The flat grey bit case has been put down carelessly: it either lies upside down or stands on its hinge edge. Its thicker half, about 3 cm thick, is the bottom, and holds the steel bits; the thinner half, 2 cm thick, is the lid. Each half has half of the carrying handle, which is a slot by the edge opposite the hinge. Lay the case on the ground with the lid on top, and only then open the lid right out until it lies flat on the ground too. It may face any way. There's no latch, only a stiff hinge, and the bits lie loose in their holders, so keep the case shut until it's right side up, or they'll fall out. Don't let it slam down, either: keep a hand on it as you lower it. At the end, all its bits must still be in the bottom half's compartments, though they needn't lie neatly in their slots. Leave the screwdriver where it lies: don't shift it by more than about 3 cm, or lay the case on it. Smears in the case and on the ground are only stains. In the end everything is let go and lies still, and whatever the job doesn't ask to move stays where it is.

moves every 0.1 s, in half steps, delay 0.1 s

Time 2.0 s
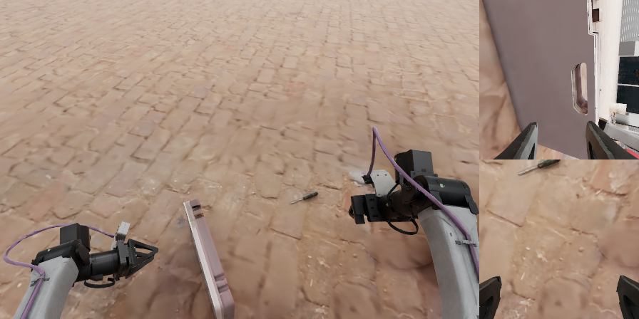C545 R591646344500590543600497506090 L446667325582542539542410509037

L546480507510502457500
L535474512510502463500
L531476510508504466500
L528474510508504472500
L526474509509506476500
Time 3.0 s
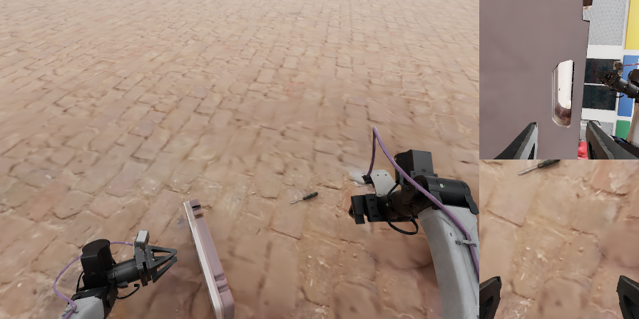C545 R591646344500590543600497506090 L458671326590514540511401509037

L520482501511504487500
L516476503513504491500
L516478503513502491500
L514480503513500491500
L514488501508500492500
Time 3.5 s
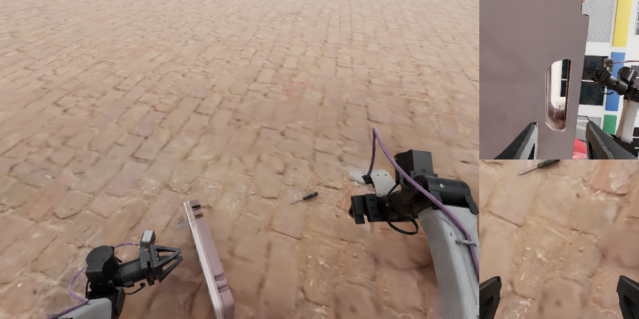C545 R591646344500590543600497506090 L461671327592506538503400509037

L508484500510500495500
L504480502512500497500
L502486502510498499500
L502492500506500500500
L502494498
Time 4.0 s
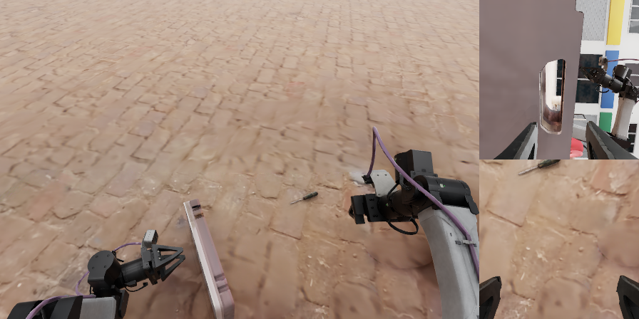C545 R591646344500590543600497506090 L462670327593502538500400506037

L500496498
L500496498
hold
hold
hold
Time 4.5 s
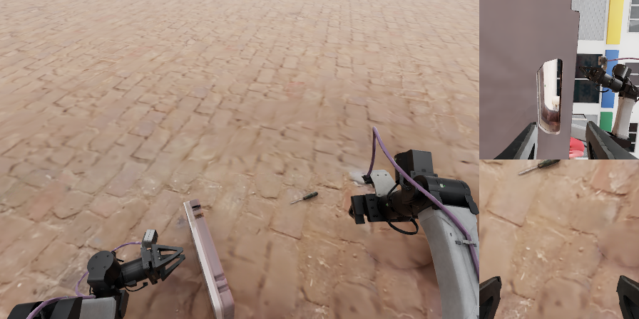C545 R591646344500590543600497506090 L463669327593502538500400505037

hold
hold
hold
L518494505
L535488512
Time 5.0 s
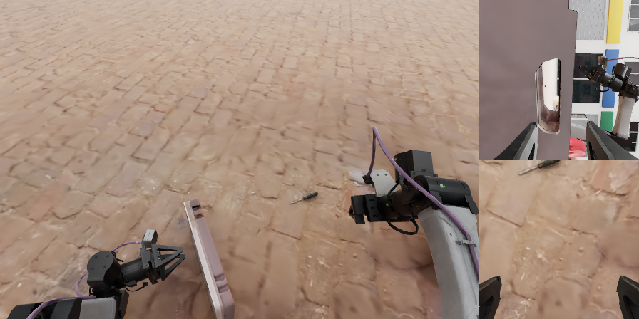C545 R591646344500590543600497506090 L463669327593502538500400505037

L545486519500502500500
L540488530
L532490538500494500500
L530496538498492500500
L528498536498492500500
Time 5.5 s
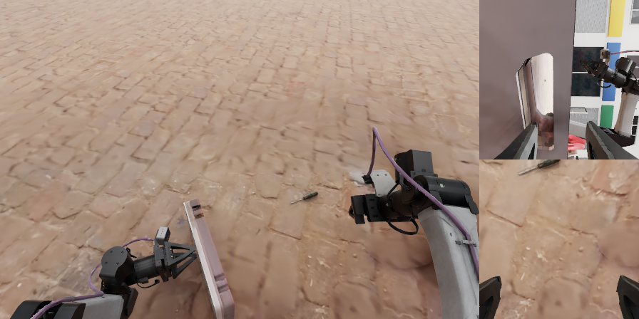C545 R591646344500590543600497506090 L472667327594502533501400505037

L524498533500492500500
L518496531500492498500
L514496529502492498494
L515492527504494498495
L515488525504496498500
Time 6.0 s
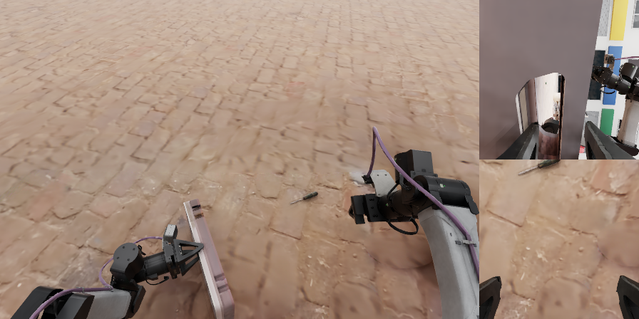C545 R591646344500590543600497506090 L477669330594504535502400507033

L517486525504496498500
L511488521
L507494518502496498493
L501498516502496498493
L501498514
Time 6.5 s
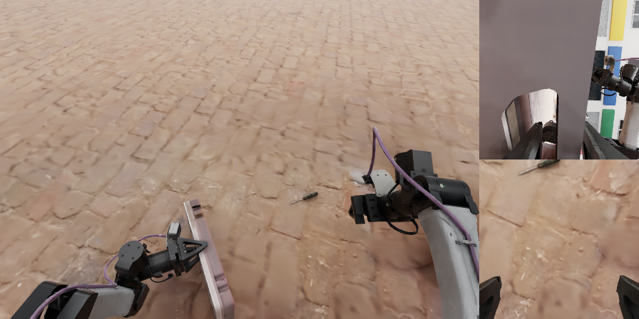C545 R591646344500590543600497506090 L479669332593504535502400506027

L501494512
L501492512
L501492512
L501494512
L501494510
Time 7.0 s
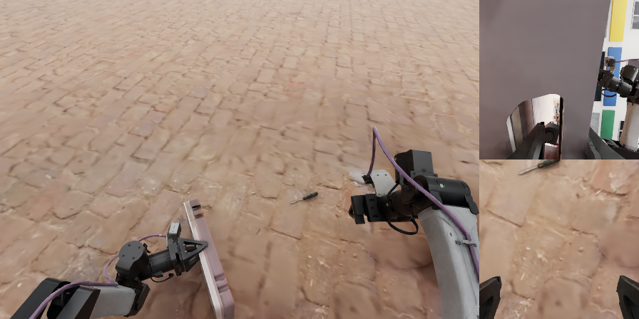C545 R591646344500590543600497506090 L479669332593503536502400505026

L502494508
L500494504
L500496502
hold
hold
